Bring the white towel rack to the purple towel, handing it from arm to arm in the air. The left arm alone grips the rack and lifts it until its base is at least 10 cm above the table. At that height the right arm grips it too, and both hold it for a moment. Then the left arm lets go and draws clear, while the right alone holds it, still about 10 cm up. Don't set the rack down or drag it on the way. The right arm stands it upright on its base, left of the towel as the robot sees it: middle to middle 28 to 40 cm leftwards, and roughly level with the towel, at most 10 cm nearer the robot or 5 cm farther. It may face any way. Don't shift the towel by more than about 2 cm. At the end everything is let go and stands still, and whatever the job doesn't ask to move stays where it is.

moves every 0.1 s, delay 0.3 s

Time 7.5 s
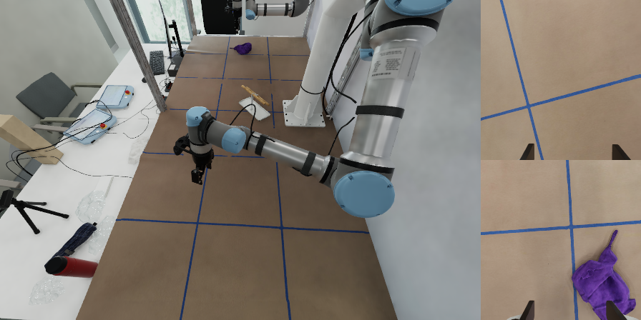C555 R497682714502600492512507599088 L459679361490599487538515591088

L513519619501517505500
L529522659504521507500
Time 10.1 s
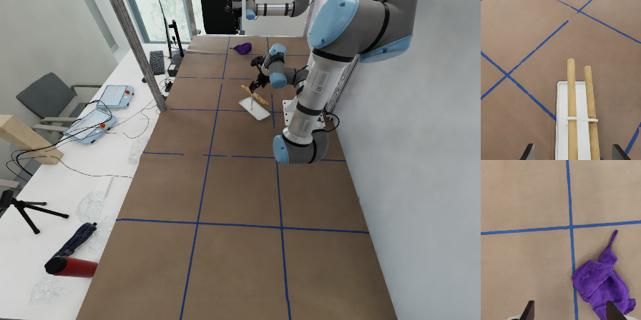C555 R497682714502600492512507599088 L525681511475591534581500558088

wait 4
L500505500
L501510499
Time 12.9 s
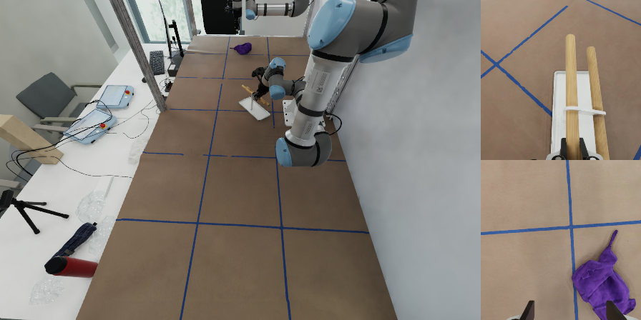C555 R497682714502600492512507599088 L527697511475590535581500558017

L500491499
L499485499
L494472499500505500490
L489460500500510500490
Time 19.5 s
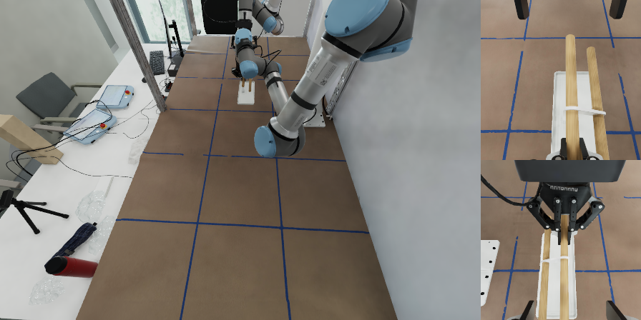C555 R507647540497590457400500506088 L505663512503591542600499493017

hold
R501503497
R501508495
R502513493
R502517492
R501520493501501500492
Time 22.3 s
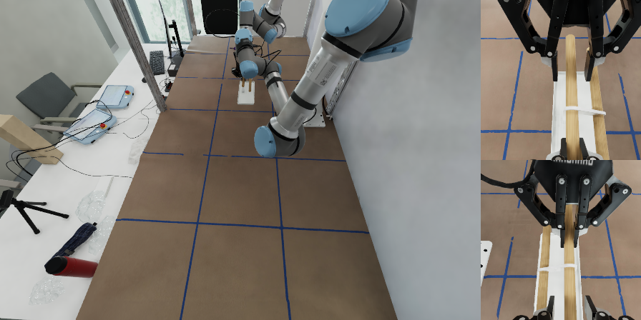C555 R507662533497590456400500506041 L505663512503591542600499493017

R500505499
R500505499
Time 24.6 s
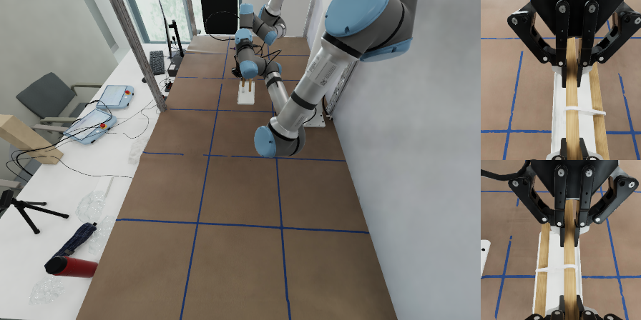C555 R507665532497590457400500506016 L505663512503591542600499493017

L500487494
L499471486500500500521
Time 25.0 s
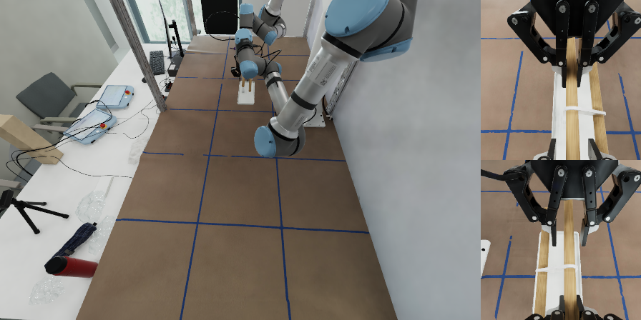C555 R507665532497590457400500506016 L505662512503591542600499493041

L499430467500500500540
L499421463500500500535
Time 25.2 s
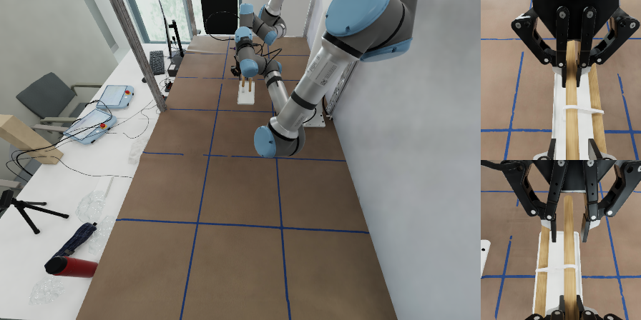C555 R507665532497590457400500506016 L505659510503591542600499493041

L499416461500500500526
L499434470500500500515
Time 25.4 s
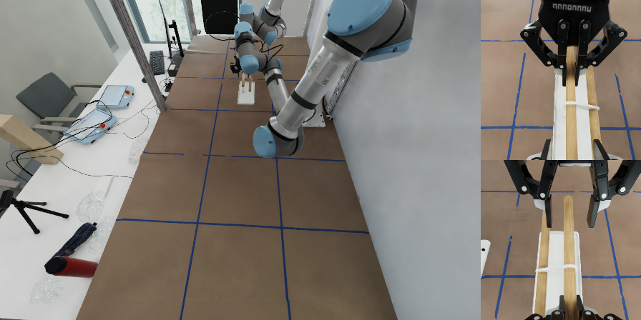C555 R507665532497590457400500506016 L505652507503591542600499493062

L499433469500500500507
L499431468
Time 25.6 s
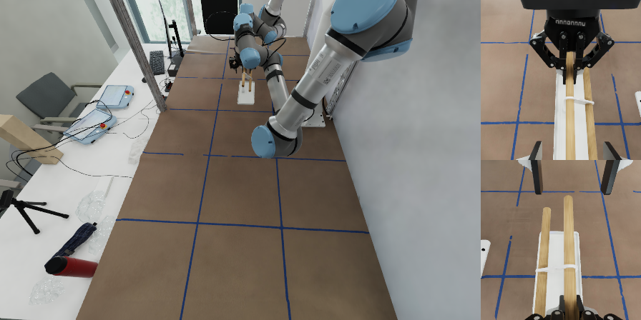C555 R507665532497590457400500506016 L504642502503591542600499493081

L500445475
L500460482
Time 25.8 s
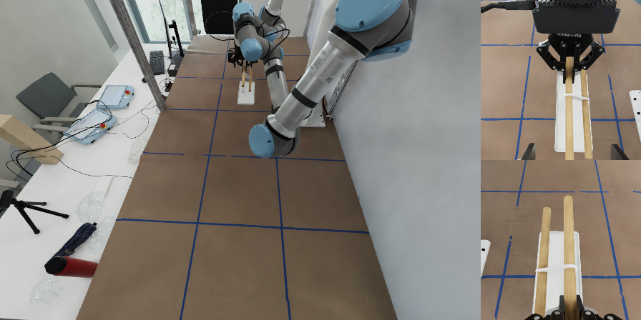C555 R507665532497590457400500506016 L504634498503591542600499493087

L501476490
L501488495
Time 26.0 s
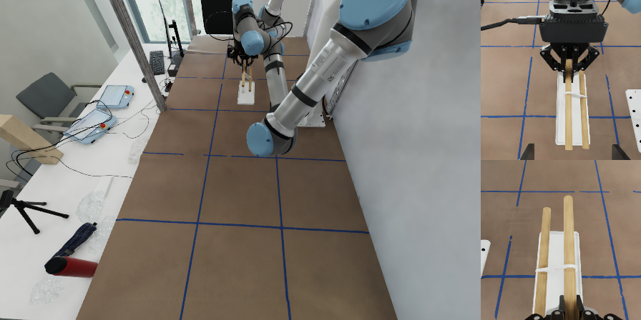C555 R507665532497590457400500506016 L504626494503591542600499493087

L501494498
L500497499
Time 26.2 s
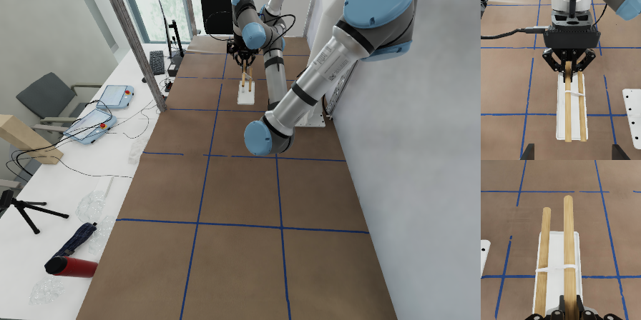C555 R507665532497590457400500506016 L504621492503591542600499493087

hold
hold
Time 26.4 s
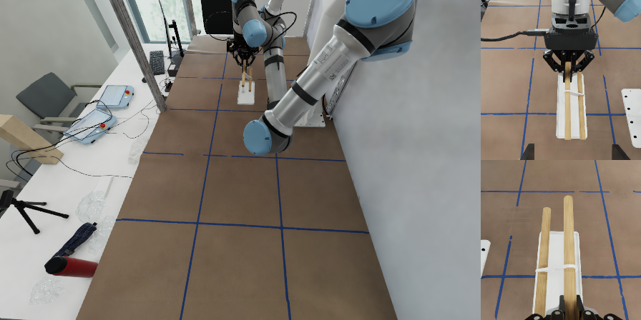C555 R507665532497590457400500506016 L504620492503591542600499493087

hold
R493505512
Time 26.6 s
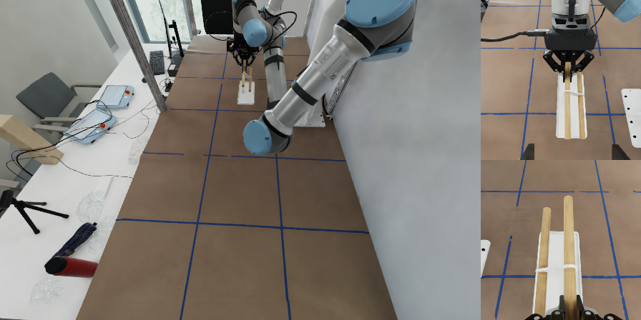C555 R507665532497590457400500506016 L504620492503591542600499493087

R477519547502499500490
R457537601504498500490
R459535596504499500490
R450545648505499500490
R463534619504499500490
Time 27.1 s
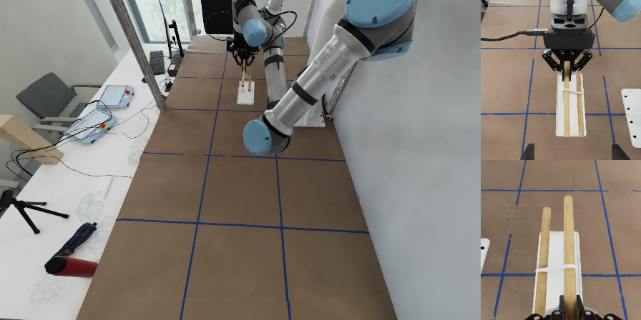C555 R504667538497591458400500506016 L504620492503591542600499493087

R464539671504499499490
R476529636
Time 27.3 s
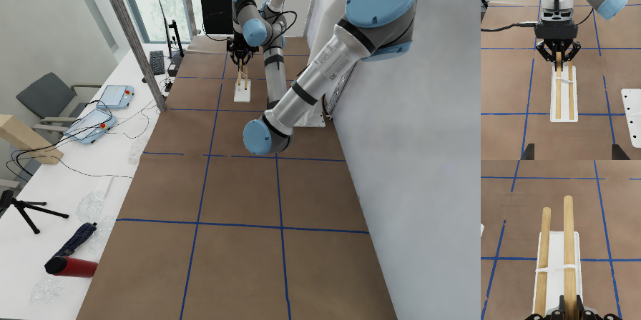C555 R499672552497591460400499505016 L504620492503591542600499493087

R484520604
R494522643
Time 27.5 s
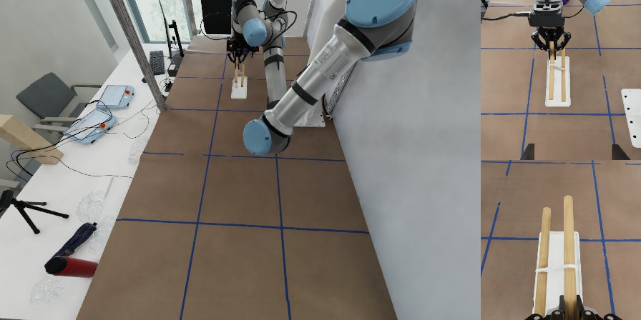C555 R494677569498592461400499504016 L504620492503591542600499493087

R498516613
R511518662498501500490
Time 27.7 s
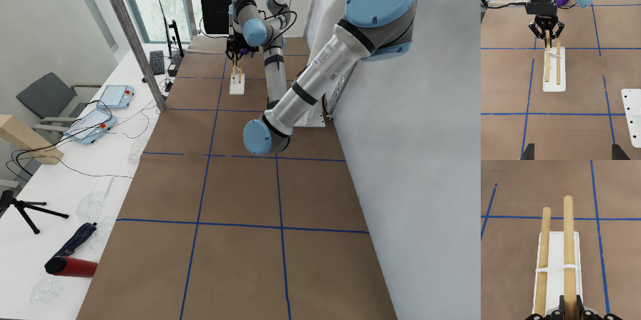C555 R491681586498593463400500504016 L504620492503591542600499493087

R513513629
R530512653496502500490
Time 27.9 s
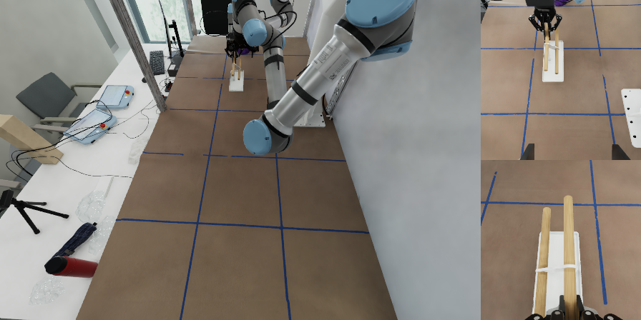C555 R490683600499593463400500504016 L504620492503591542600499493087

R527508615497501500490
R538507619496501501490
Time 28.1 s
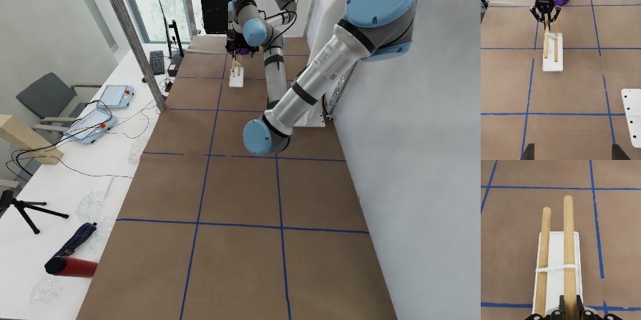C555 R491685618499593462400500504016 L504620492503591542600499493087

R537505598496501501490
R529503572497501501490
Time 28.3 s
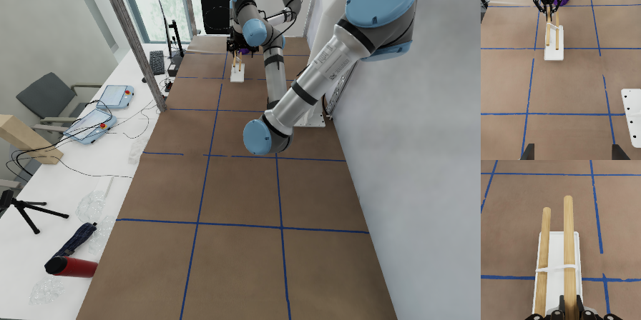C555 R494686634498592461400500505016 L504620492503591542600499493087

R520502546
R512501525
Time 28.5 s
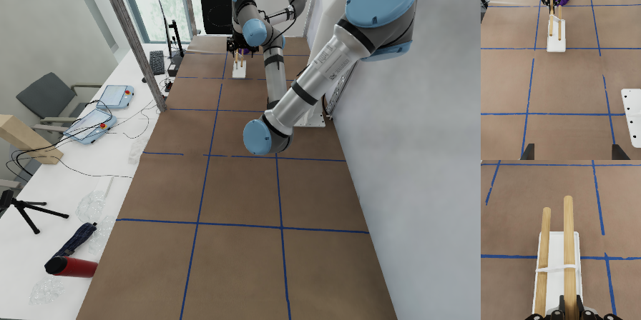C555 R498687647498591460400500505016 L504620492503591542600499493087

R506500513
R503500507
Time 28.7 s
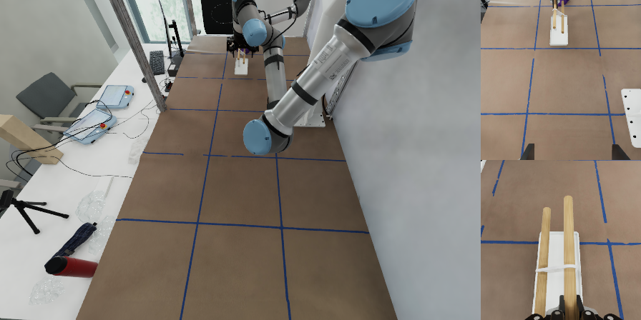C555 R502688655497591459400500505016 L504620492503591542600499493087

R502500504
R501500502
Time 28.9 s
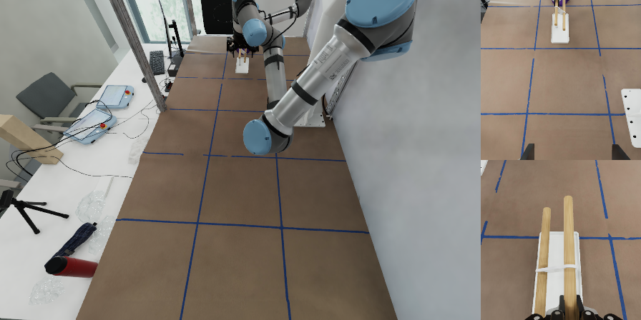C555 R503688658497591458400499506016 L504620492503591542600499493087

hold
hold
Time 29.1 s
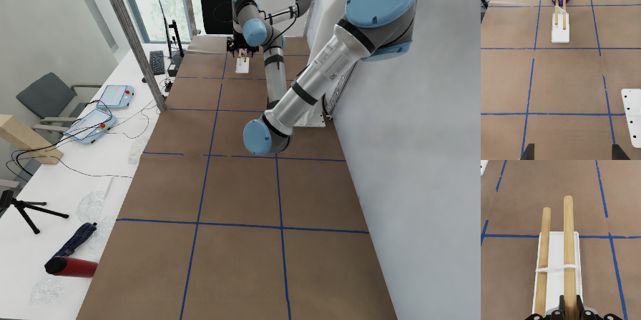C555 R503688658497591458400499506016 L504620492503591542600499493087

R500504501
R500509501
R500513501
R500516501
R500517500
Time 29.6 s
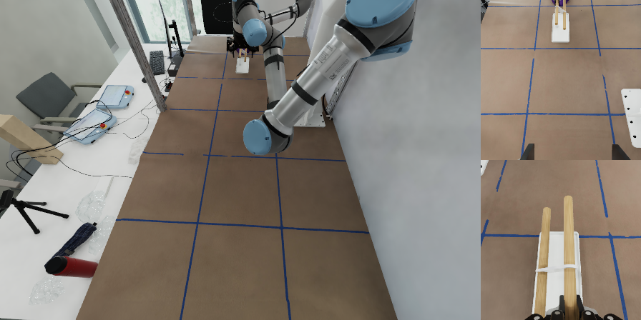C555 R503688658497591458400499506016 L504620492503591542600499493087

R500518500
R500517500
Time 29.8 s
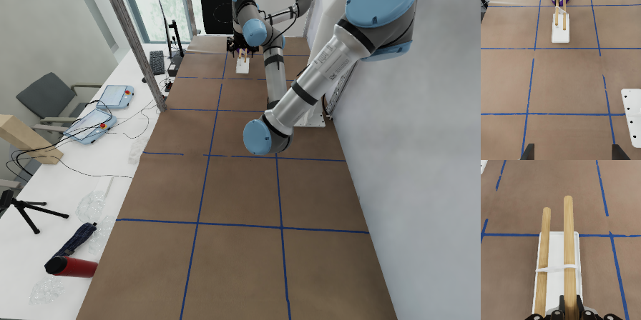C555 R503690659497591458400499506016 L504620492503591542600499493087

R500516499
R499513499
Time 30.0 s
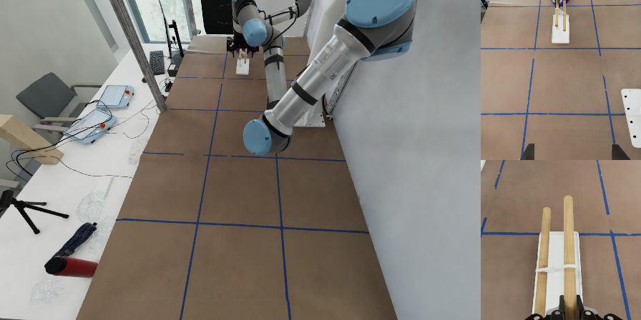C555 R503692659497591458400499506016 L504620492503591542600499493087

R499511499
R499508500
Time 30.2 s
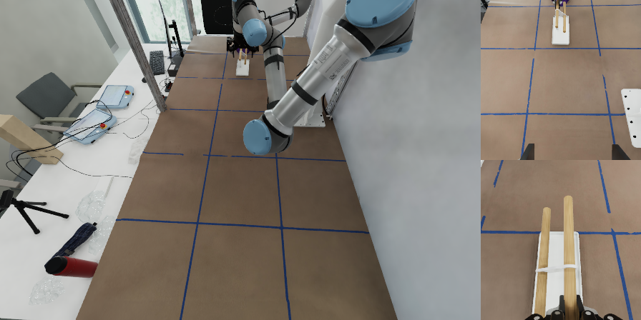C555 R503694659497591458400499506016 L504620492503591542600499493087

R499506500
R500504500
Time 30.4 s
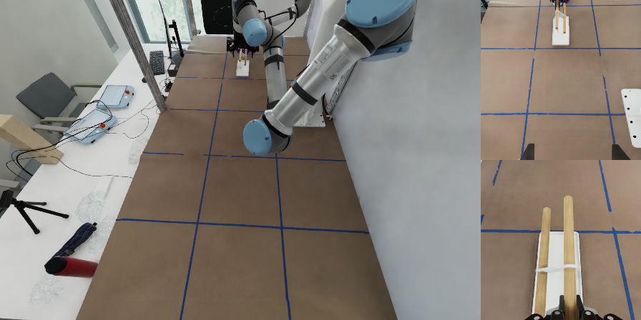C555 R503695659497591458400499506016 L504620492503591542600499493087

R500503500
R500502499500500500525
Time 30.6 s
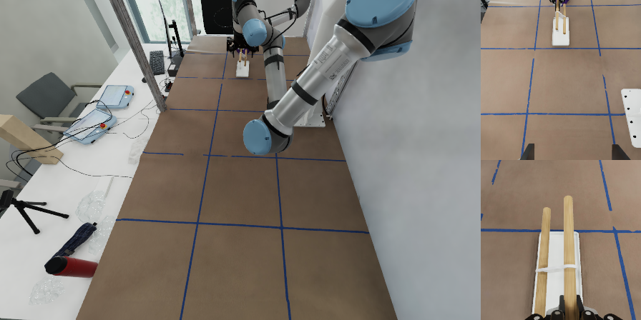C555 R503696659497591458400499506016 L504620492503591542600499493087

R500501499500500500525
R500501500500500500525
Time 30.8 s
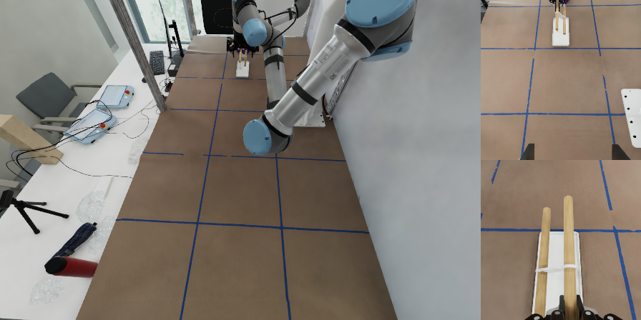C555 R503697659497591458400499506016 L504620492503591542600499493087

R499500500500500500525
R500494503500500500522
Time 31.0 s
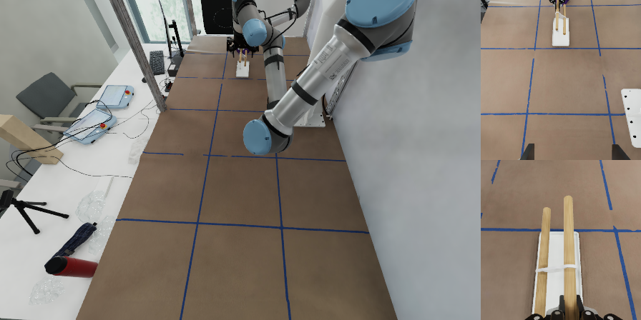C555 R503697659497591458400499506016 L504620492503591542600499493087

R500487506500500500505
R500471513500500500520
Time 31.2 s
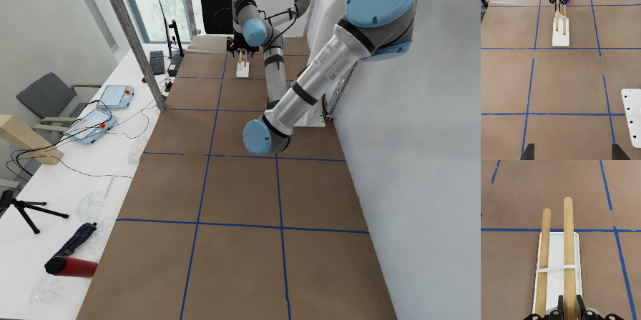C555 R503697659497591458400499506035 L504620492503591542600499493087

R501457519500500500520
R501451522500500500540
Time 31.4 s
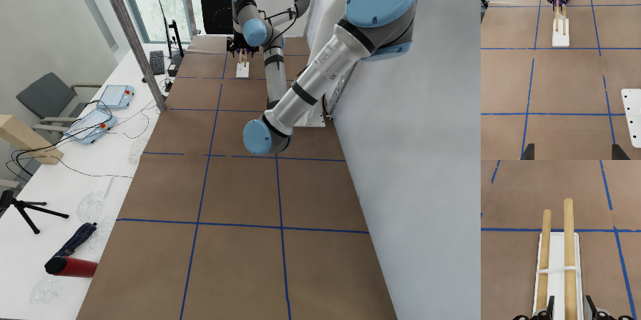C555 R503696659497591458400499506041 L504620492503591542600499493087

R502449523500500500540
R502450523500500500537
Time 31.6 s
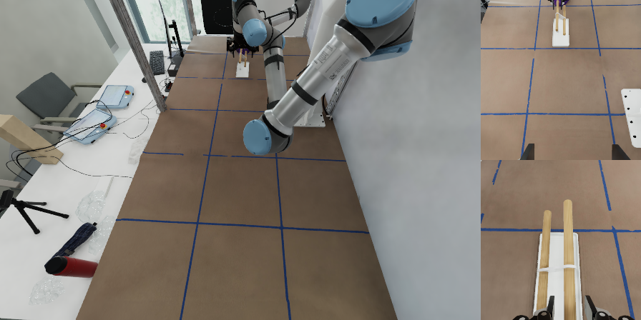C555 R503693661497591458400499506041 L504620492503591542600499493087

R502451522500500500526
R502463517500500500517
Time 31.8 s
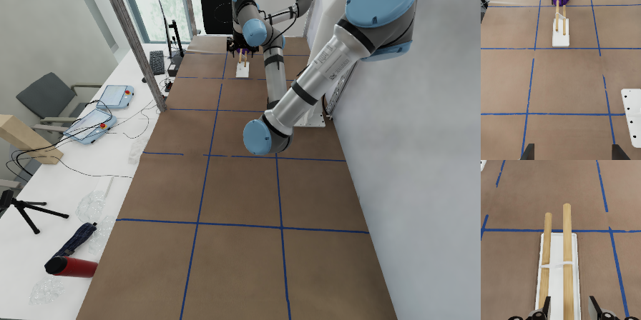C555 R503687664497591458400500506061 L504620492503591542600499493087

R502475511500500500506
R501485506
